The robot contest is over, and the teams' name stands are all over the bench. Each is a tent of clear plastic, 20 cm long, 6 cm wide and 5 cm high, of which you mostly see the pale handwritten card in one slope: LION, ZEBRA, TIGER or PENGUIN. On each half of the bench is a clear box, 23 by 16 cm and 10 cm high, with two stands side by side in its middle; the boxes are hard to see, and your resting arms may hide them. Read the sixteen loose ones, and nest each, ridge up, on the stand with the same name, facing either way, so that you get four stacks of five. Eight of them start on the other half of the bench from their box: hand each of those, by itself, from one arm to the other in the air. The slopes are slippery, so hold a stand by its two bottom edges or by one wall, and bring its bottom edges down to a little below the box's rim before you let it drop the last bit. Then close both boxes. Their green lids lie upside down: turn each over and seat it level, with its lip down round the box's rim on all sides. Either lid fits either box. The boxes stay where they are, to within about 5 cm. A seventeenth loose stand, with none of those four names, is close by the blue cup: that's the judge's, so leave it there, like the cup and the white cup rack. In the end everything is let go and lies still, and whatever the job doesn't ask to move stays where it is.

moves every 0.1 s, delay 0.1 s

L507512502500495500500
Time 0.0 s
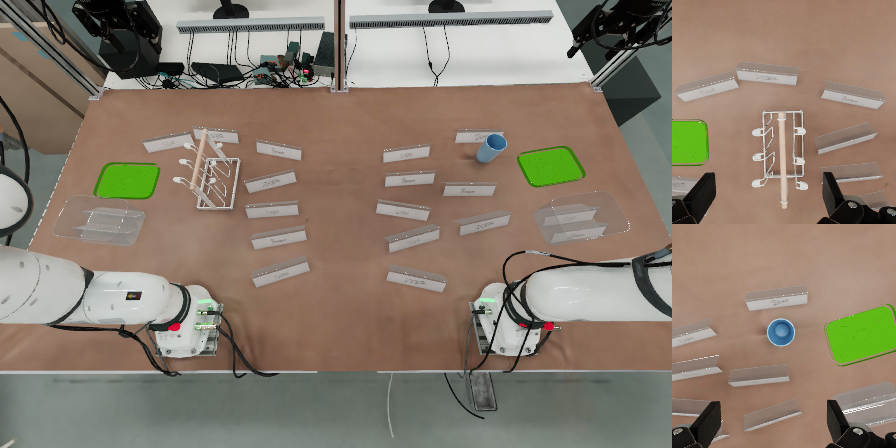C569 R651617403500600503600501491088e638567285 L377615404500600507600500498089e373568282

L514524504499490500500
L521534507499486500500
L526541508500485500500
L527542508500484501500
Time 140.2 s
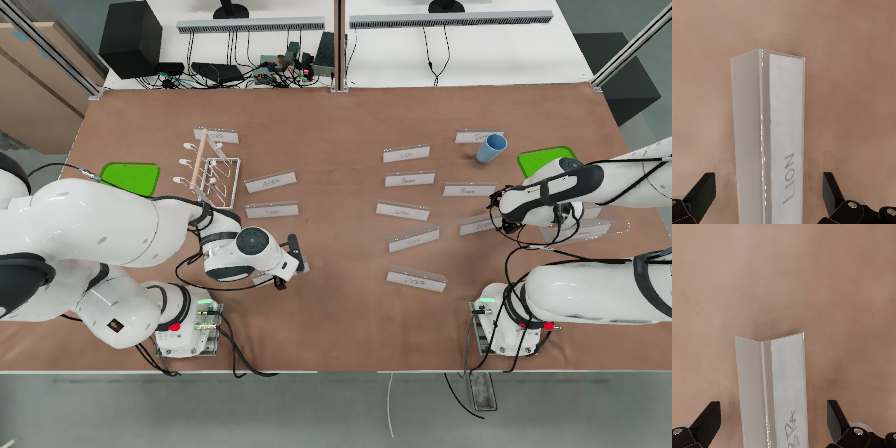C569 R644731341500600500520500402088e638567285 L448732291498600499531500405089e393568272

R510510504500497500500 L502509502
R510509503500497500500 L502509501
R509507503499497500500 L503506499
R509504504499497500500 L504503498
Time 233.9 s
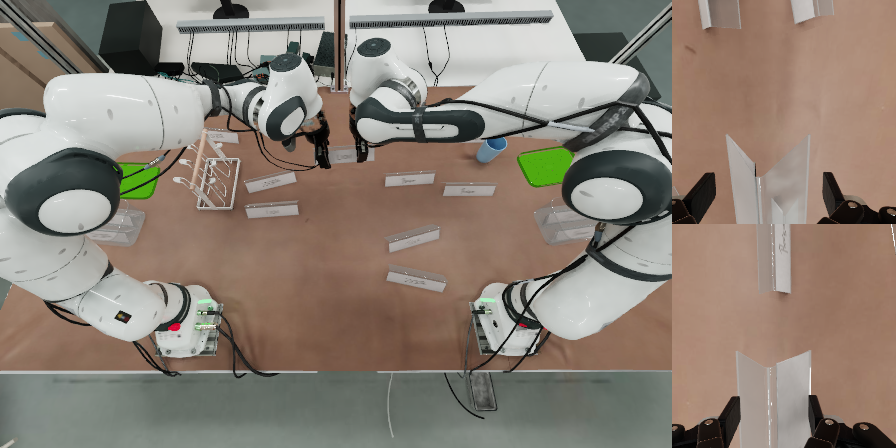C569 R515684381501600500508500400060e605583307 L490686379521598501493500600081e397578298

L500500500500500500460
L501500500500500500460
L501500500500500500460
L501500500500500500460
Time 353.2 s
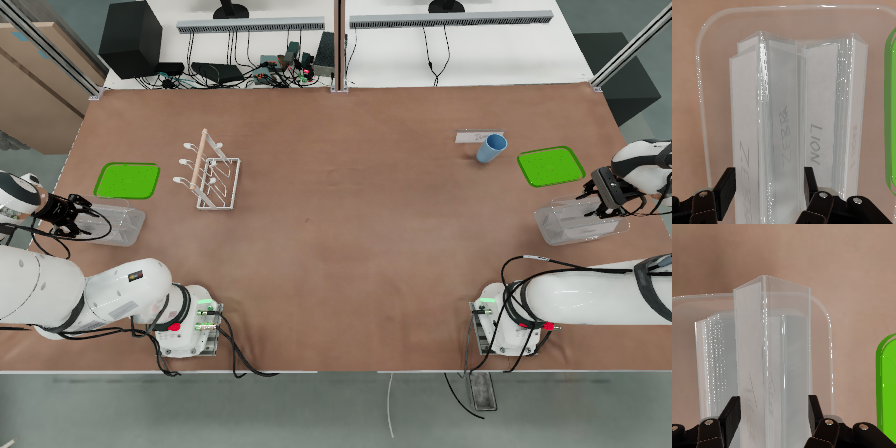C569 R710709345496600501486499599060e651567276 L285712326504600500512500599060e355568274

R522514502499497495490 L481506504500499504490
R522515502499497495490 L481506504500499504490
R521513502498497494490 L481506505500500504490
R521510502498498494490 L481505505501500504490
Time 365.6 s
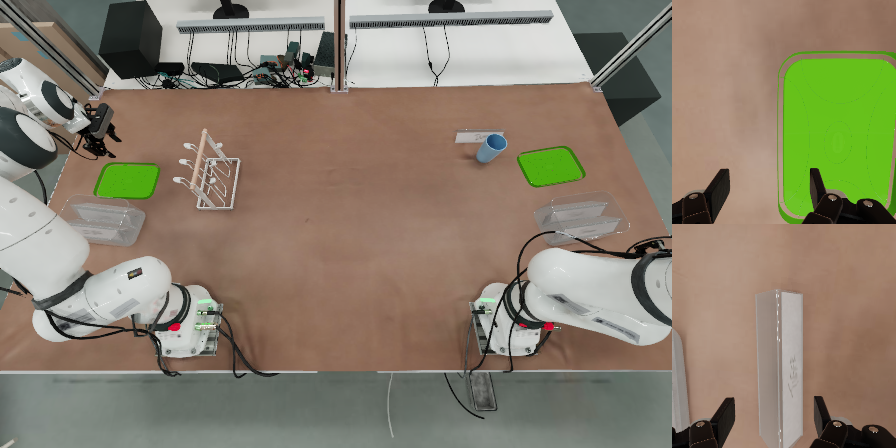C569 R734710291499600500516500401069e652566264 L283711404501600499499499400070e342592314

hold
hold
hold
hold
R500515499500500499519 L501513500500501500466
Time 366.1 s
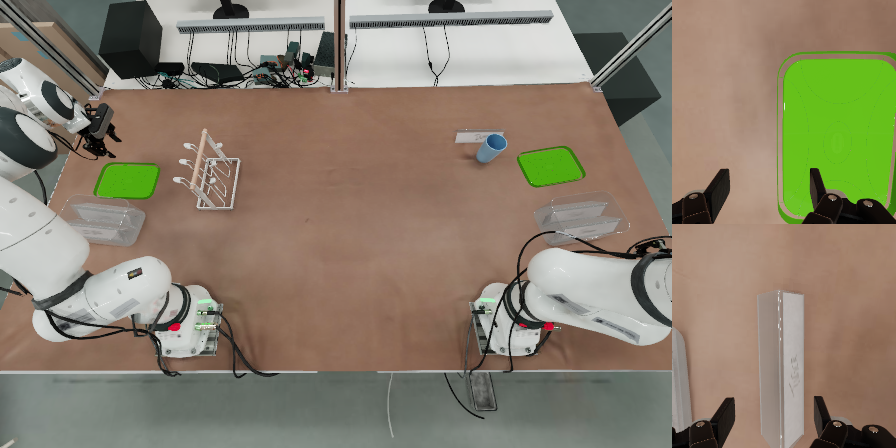C569 R734710291499600501516501401069e651566264 L283711404501600499499499400070e342592314

R501530498500501499519 L501526499500501500466
R503543497499500499519 L501537499501501501467
R507550494497500499508 L498543502502501501483
R509546490494499499500 L497538505
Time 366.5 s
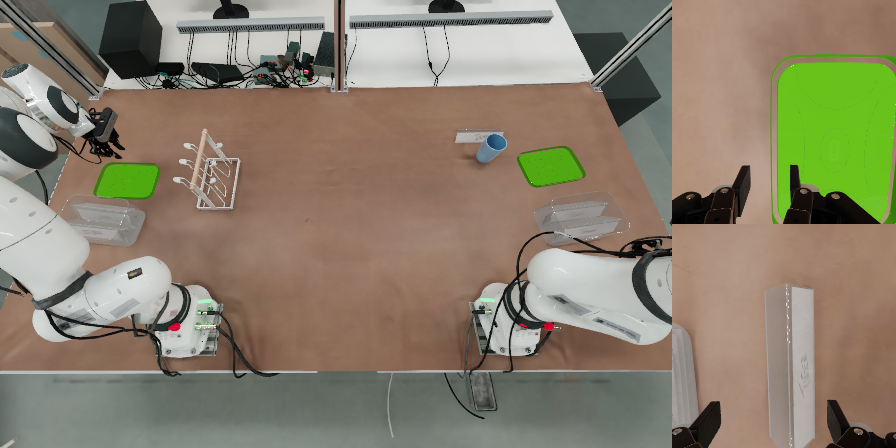C569 R733714293499600506514506401088e653566267 L284716402501600498499498400037e342593314

R511543489493499499500 L496533506
R512537492493499498500 L495526507
R513532494494499498500 L495522508
R513528493495499498500 L495520508
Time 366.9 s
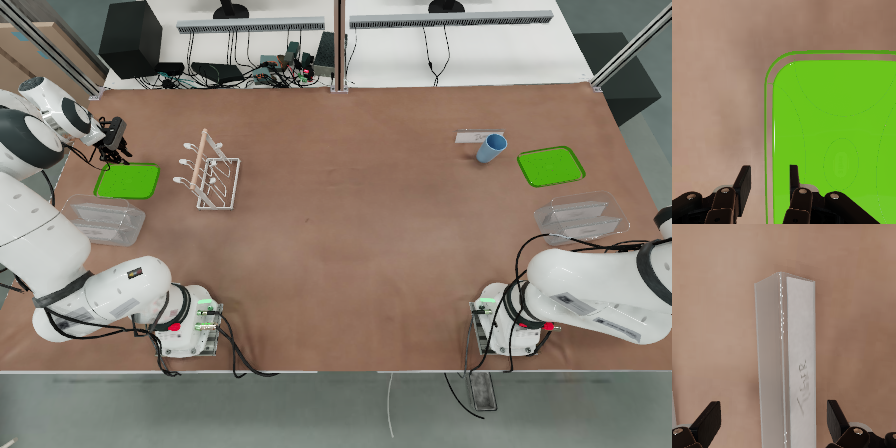C569 R733724293499600505514505401088e660569278 L285724401501600498499498400036e341596316

R512525491495499499500 L495518508
R511521490496499499500 L494515508
R511520490496499499500 L494514508
R510520491496499498500 L494514508
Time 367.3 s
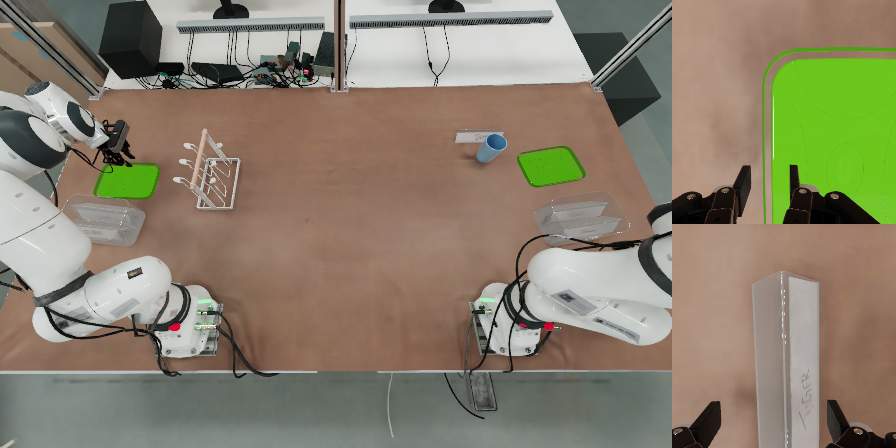C569 R733728293498600503515504401088e664571283 L285728401501600498499498400036e340598317

R509521491496500498500 L494514508
R508522491496500499500 L494515508
R507520491496499499500 L494514508
R508517491496499499500 L495512509
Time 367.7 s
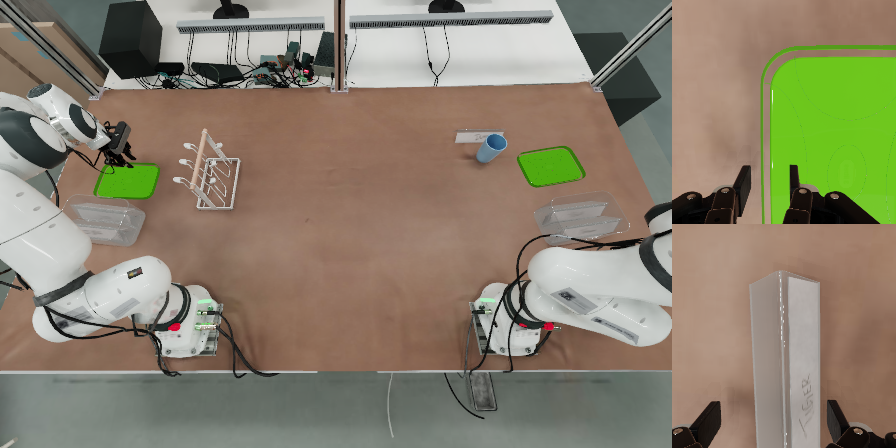C569 R734730293499600503514504401088e665572285 L285729401501600498499498400036e340599318

R508515491497499499500 L495510509
R508513491497499499500 L494508509
R508513491497500499500 L494507509
R507513491497500499500 L494507509
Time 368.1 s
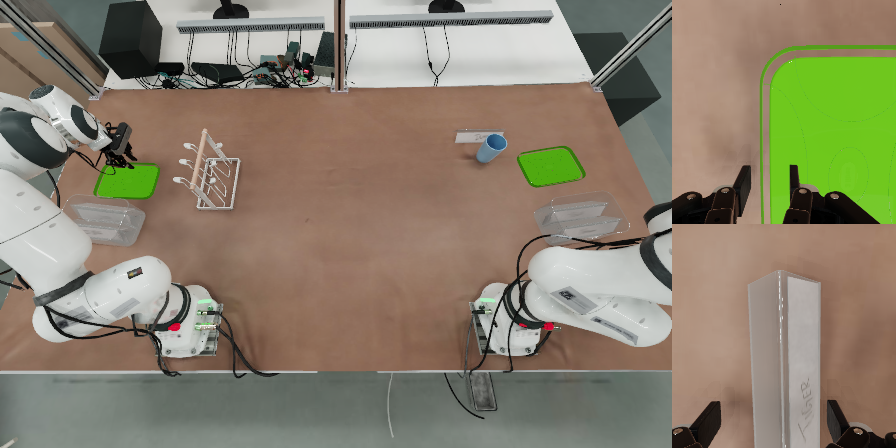C569 R734731293499600503515503401088e666573286 L285730401501600498499498400036e339599318

R505512492497500499500 L495507508
R503510494497499500500 L496505507
R502506497 L497503505
R501502500 L498501503
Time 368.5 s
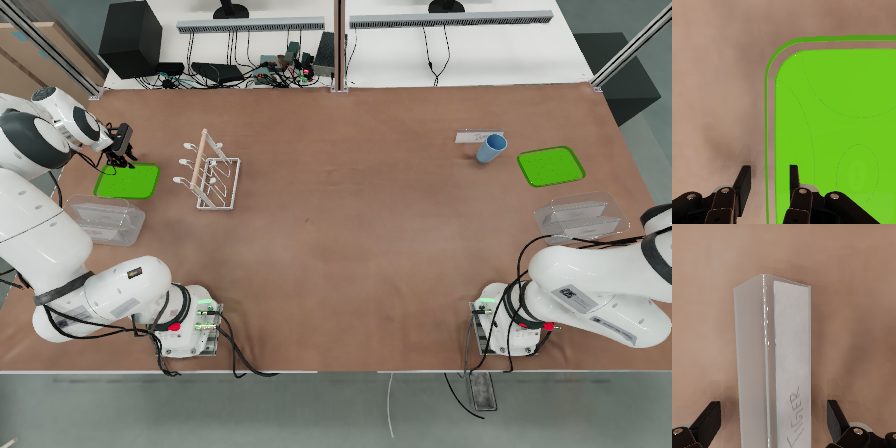C569 R735734291500600501515501401088e669575288 L283732403500600500498500400036e339601319

hold
R500497501 L501498500
R499497501 L502498500
R498497501 L502499499
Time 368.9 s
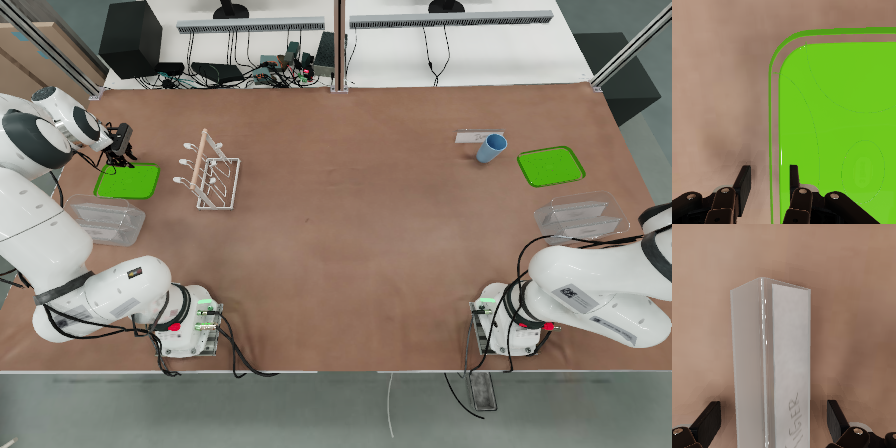C569 R736735290499600500516500401088e670576289 L283732403500600500498500400036e339601319

R498497501 L503499499
R498497501 L503499499
R498497501 L503499499
R498497501 L502499499
R498497501 L502499498
R498497501 L501499498
R498497501 L501499498
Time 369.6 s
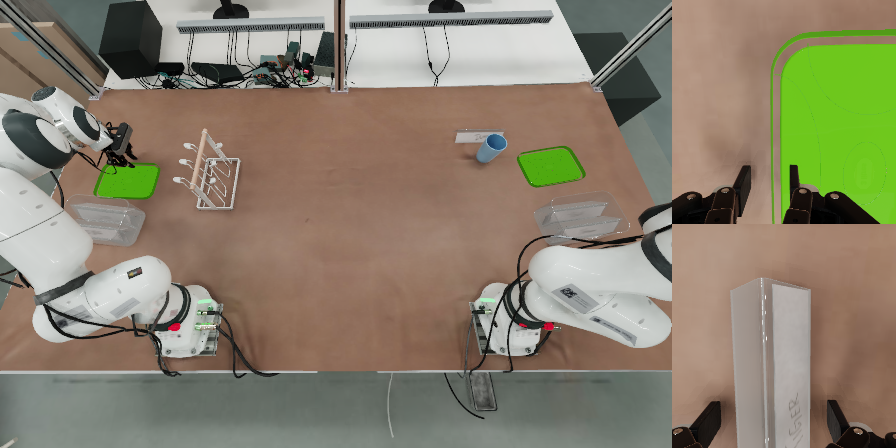C569 R736735290499600500516500401088e670576289 L283732404500600500498500400036e339601319

R498497501 L501499498
R497498500 L501499498
R497499499 L501499498
R497500499 L501499498
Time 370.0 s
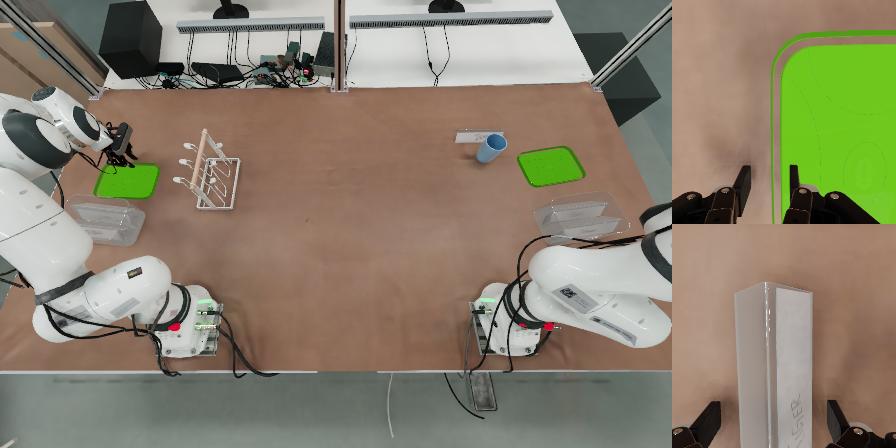C569 R736734291500600500516500401088e670575289 L283732404500600501498501400036e339601319

R498500499 L501499498
L501499498
L501499498
L501499498
L501499499
R500500500500500500460
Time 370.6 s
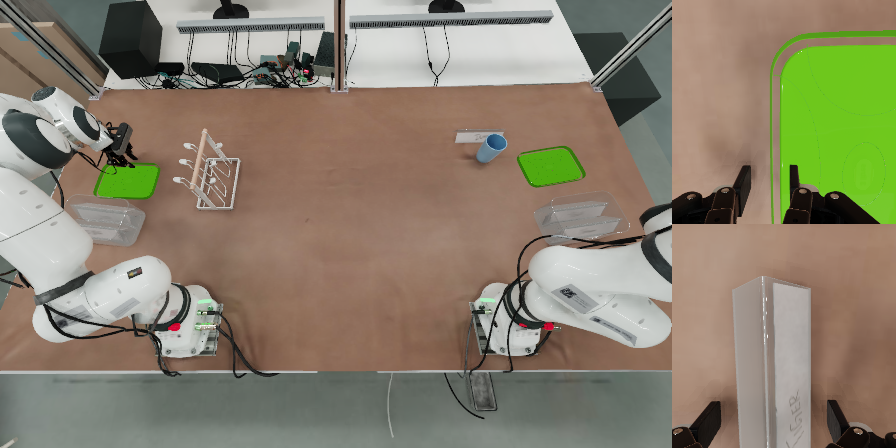C569 R736734291500600500515501401088e669575289 L283732403500600500498500400036e339601319

R500500500500500500460
R500500500500500500460
R500500500500500500460
R499501500500500500460
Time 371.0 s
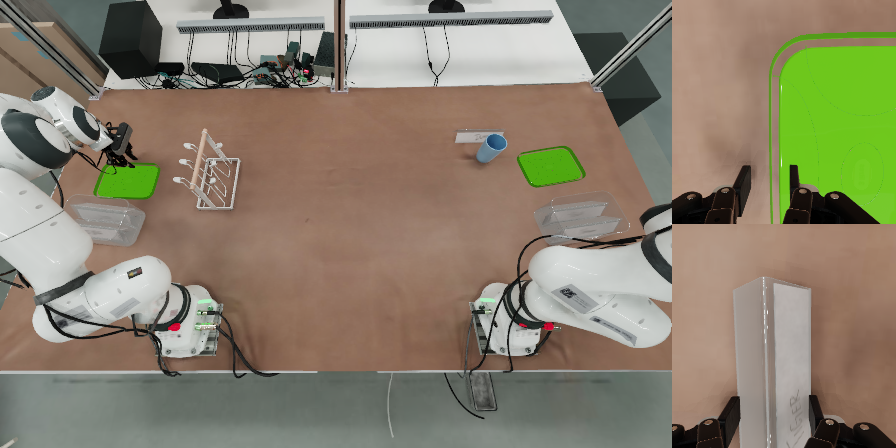C569 R736734291500600501515501401060e669575288 L283732403500600500498500400036e339601319

R498502500500500500460
R499501500500500500460
hold
hold
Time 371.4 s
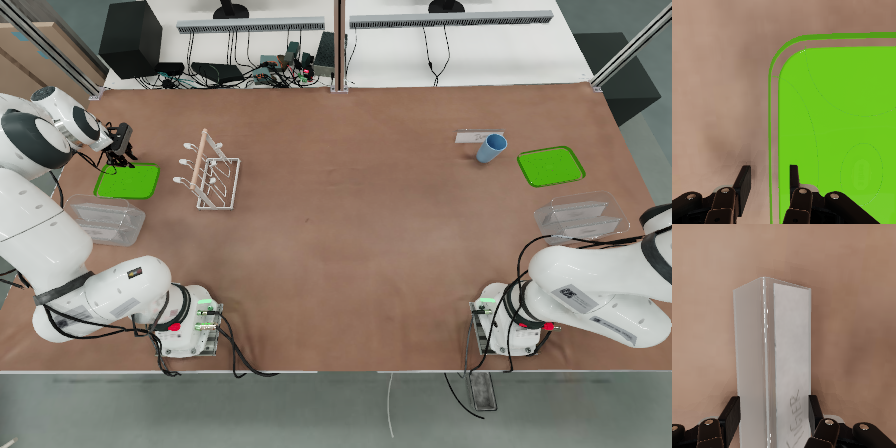C569 R735734290500600501515501401060e669575288 L283732403500600500498500400036e339601319

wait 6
R501487501
R501473501
R501459501
R497450502
R493447503502502501490
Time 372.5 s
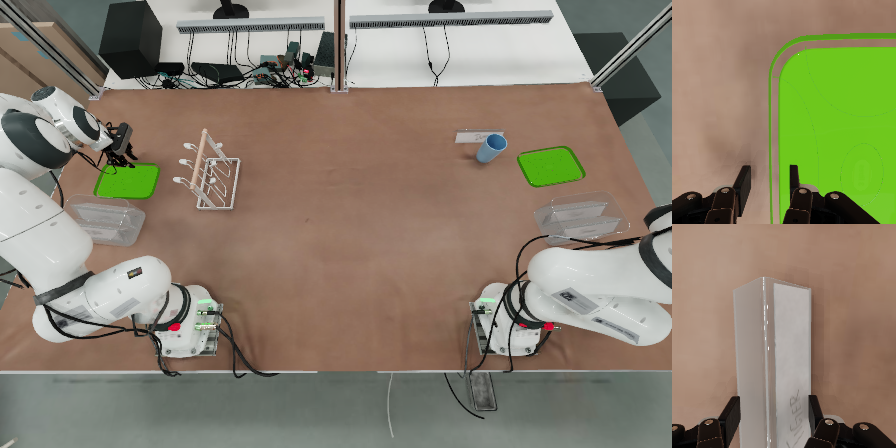C569 R738728290501600499517498402060e665573285 L283732403500600500498500400036e339601319

R491447503502503501490
R490448505502503501490
R490449508502503501490
R490453514
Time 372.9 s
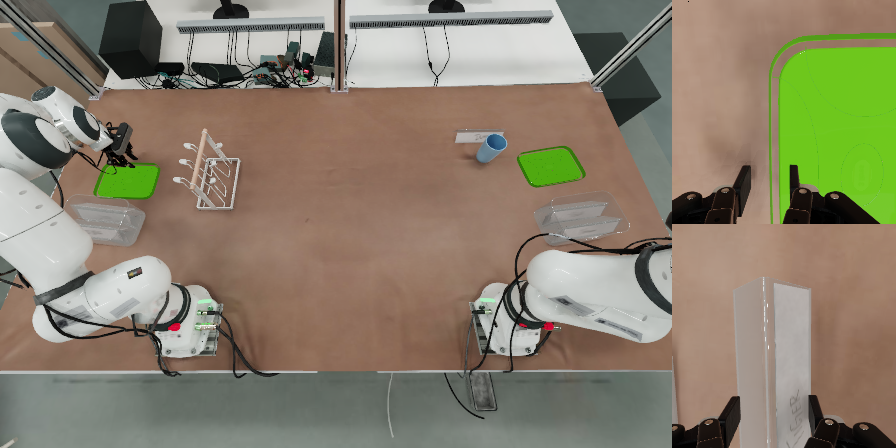C569 R737714292500600500518500402060e655567270 L283732403500600500498500400036e339601319

R489456517
R488463523
R488468528498502499490
R488476531497502499490
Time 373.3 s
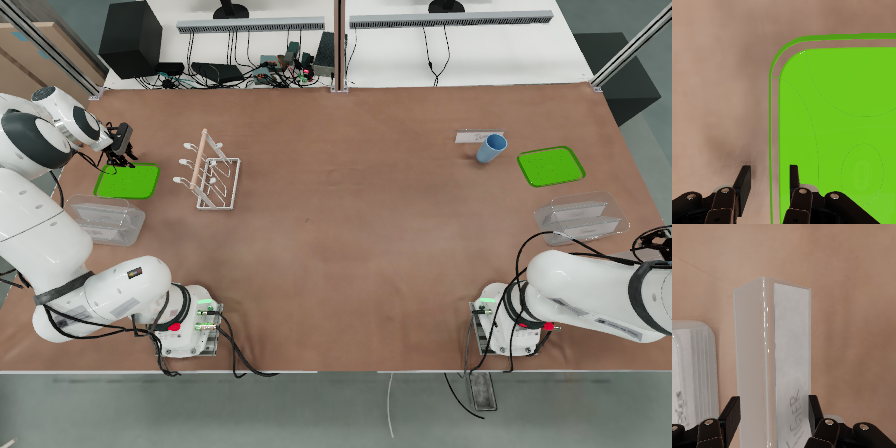C569 R733702299499600503518503402060e647566258 L283732403500600500498500400036e339601319

R488482533496502499490
R488488534496502499490
R488490535496502499490
R489491536496503499490
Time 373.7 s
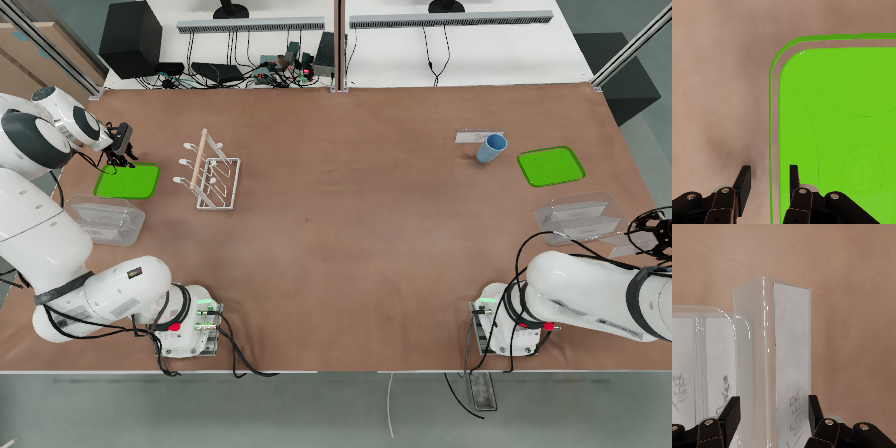C569 R727698311500600503519503402060e645565256 L283732403501600500498500400036e339601319

R489491537497504500490
R490491538497504500490
R491491539497504501490
R491492540497504501490
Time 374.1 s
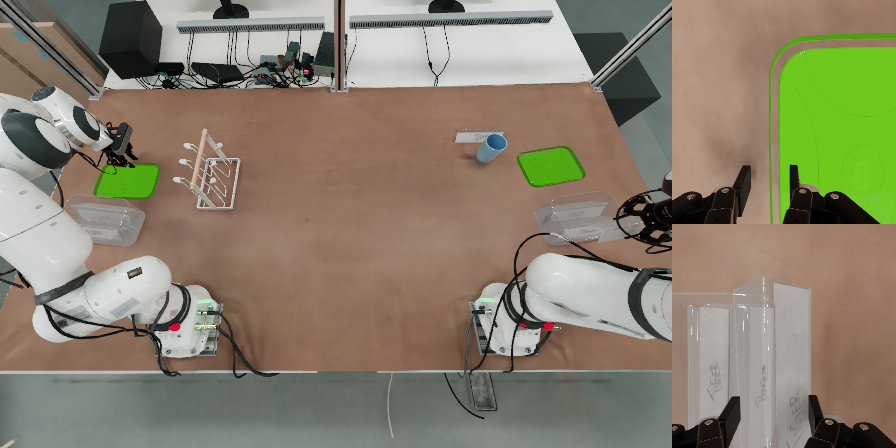C569 R722696323500600503520503402060e645565258 L283732403501600500498500400036e339601319

R492494541497504500490
R493501541496505500490
R494508541495505500490
R497522535495505501490
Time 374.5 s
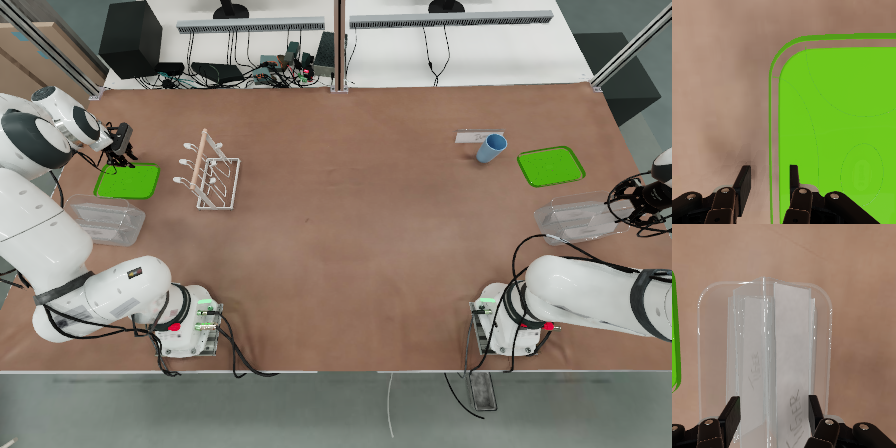C569 R716694335500600505520505402060e645565261 L283732403500600500498500400036e339601319

R501531530495504500490
R507530521495504499490
R511531514495504499490
R512529510496505499490
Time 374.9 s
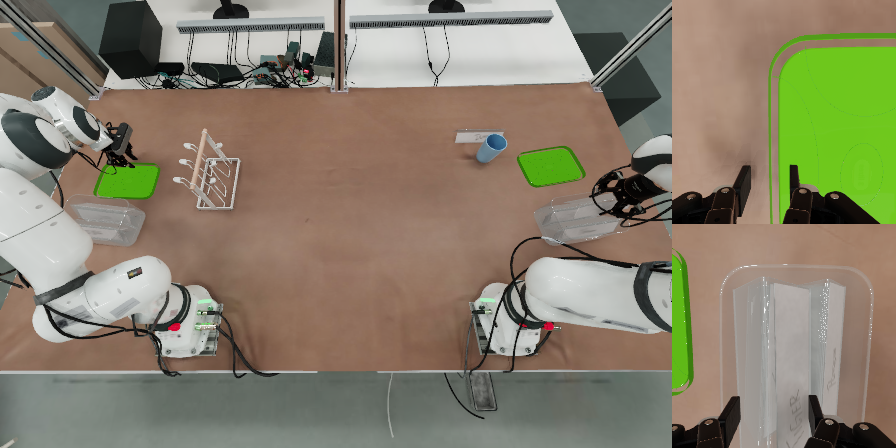C569 R712700343499600503520503402060e647565269 L283732403500600500498500400036e339601319

R512527508497504499490
R511525507497503499490
R511519506497502499490
R510517506
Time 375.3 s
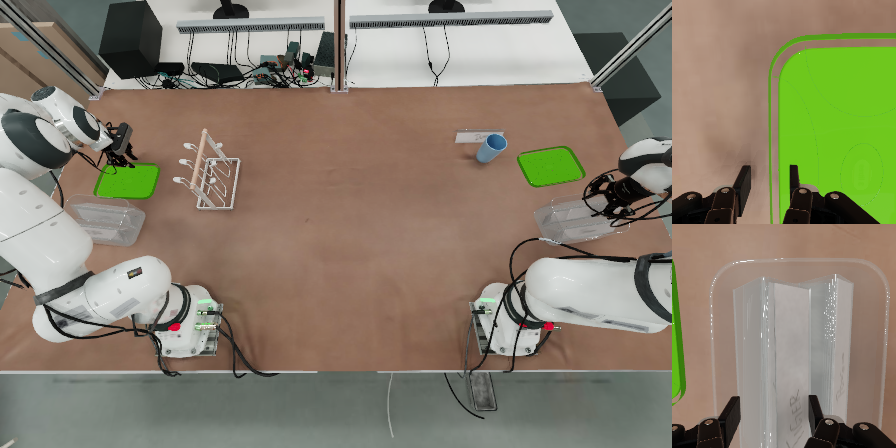C569 R712706344499600502518502402060e649566276 L283732403500600500498500400036e339601319

R510515506
R510515507
R510515507
R510516507
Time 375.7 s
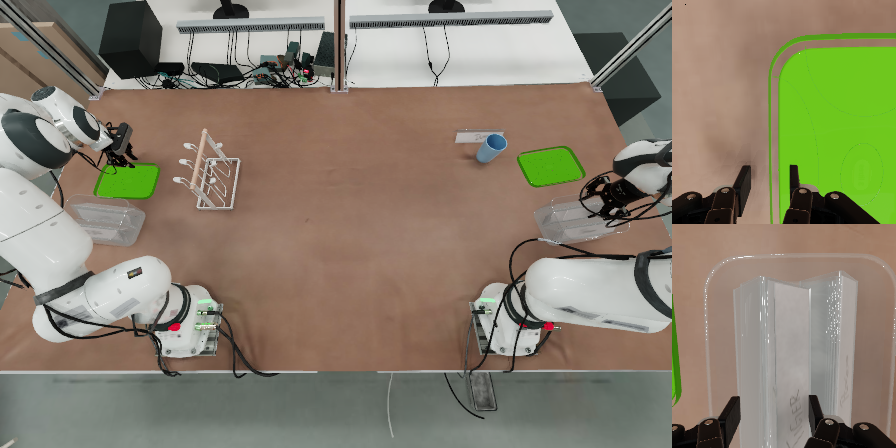C569 R712709344499600502517502402060e650567279 L283732403500600500498500400036e339601319

R510516506
R510513506
R510511505
R510508505
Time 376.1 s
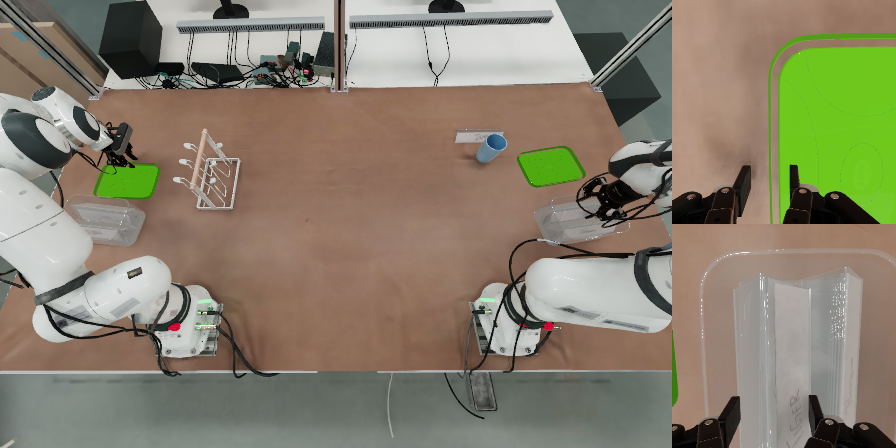C569 R712711344499600502517502402060e651567281 L283732403500600500498500400036e339601319

R510507505
R510506505
R509506505
R508507505
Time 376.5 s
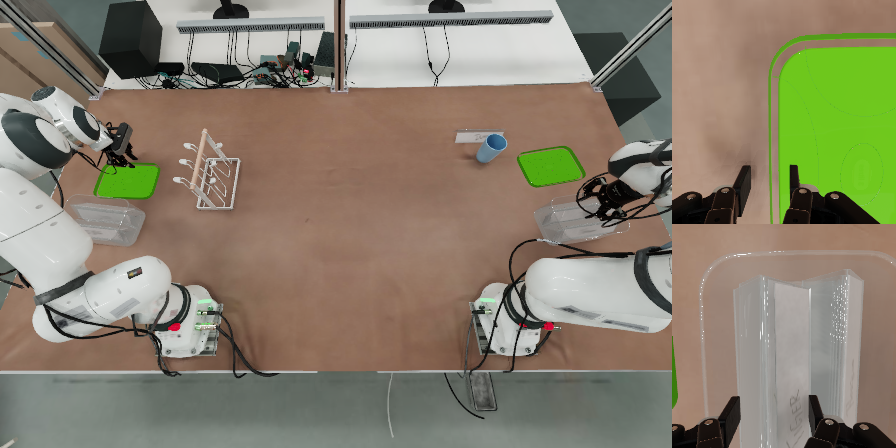C569 R713712345499600501517501401060e651568282 L283732403500600500498500400036e339601319

R506506503
R503504502
R501501501
hold
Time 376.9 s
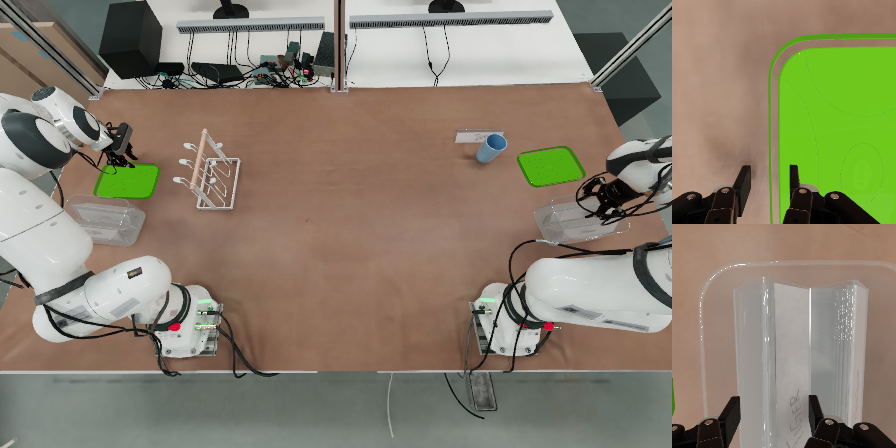C569 R715714346500600499517499401060e652569286 L283732403500600500498500400036e339601319

R499497499
R498497499
R498497499
R498497499
R498497499
R498497499
R498497499
R498497499
R498497498
R498498498
R498499498
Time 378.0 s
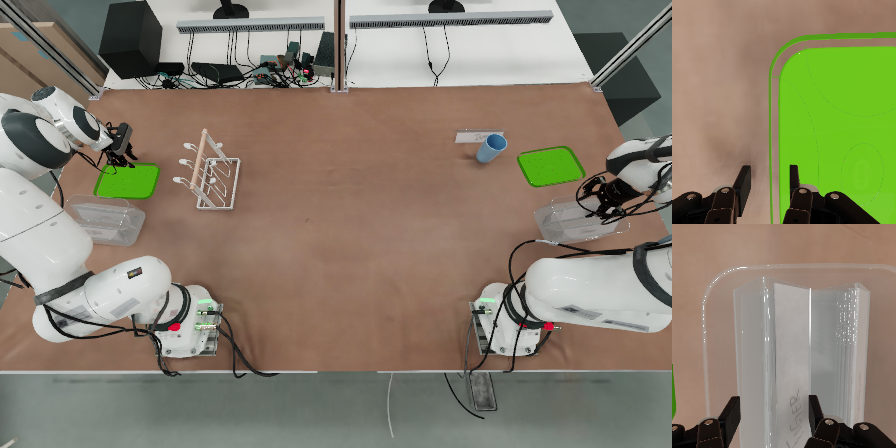C569 R715713346500600500517500401060e652569286 L283732403500600500498500400036e339601319

R498500497
R498500497
R499501497
R499500498
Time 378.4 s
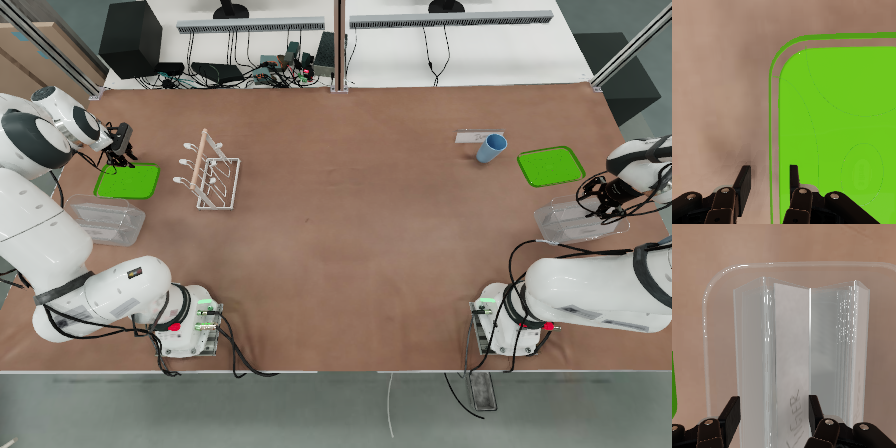C569 R715713346500600500517500401060e652569285 L283732403500600500498500400036e339601319

hold
hold
hold
hold
R501500500500500500514 L500500500500500500464
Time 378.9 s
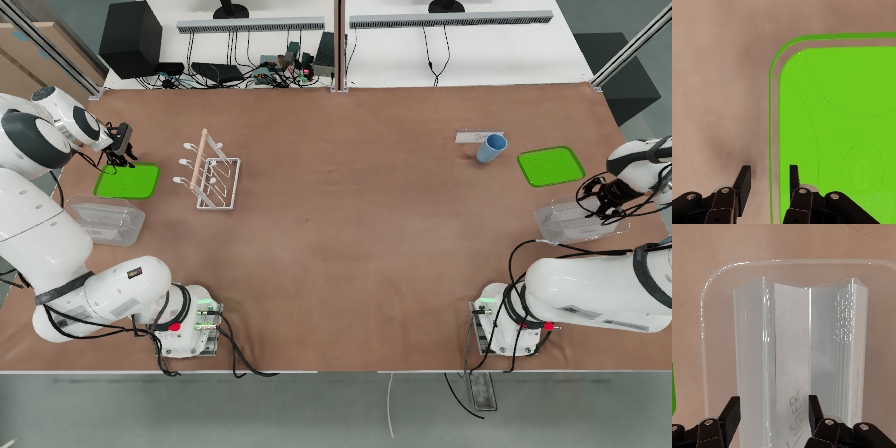C569 R714713346500600500517500401060e652568285 L283732403500600500498500400036e339601319

R501500500500500500509 L500500500500500500464
R501500500500500500509 L500500500500500500465
R501500500500500500507 L500500500500500500481
hold
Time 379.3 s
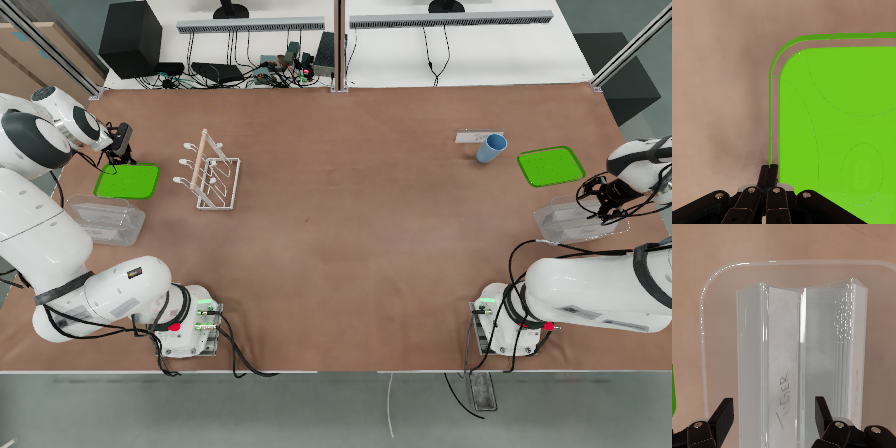C569 R715713346500600500517500401070e652568285 L283732403500600500498500400003e339601319

hold
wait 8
R498479502502498500500 L500484500
R497457503505496501500 L500467500
R484444511510491502500 L504448500499497500499
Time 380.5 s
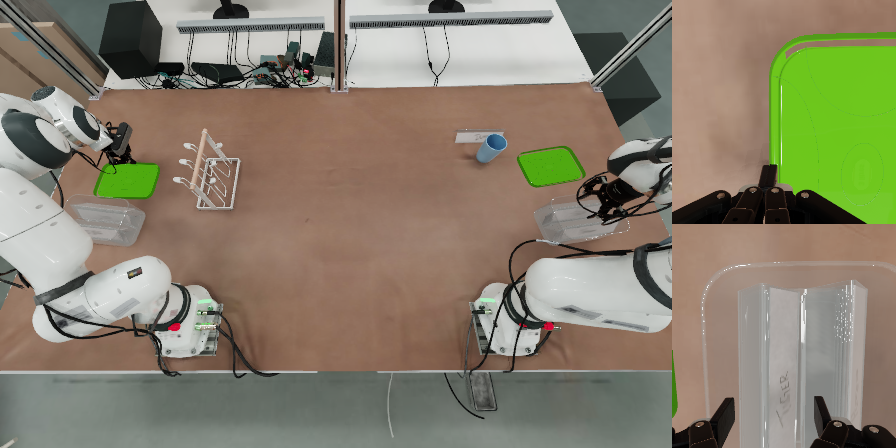C569 R714712346500600501517501401069e651568283 L283731404500600501498501400002e339600319

R472438517514486502500 L510433499498494500499
R462452520514486503500 L519433498498490499499
R452470521513487503500 L526439498498487500499
R449486522511488504500 L529449497498486500499
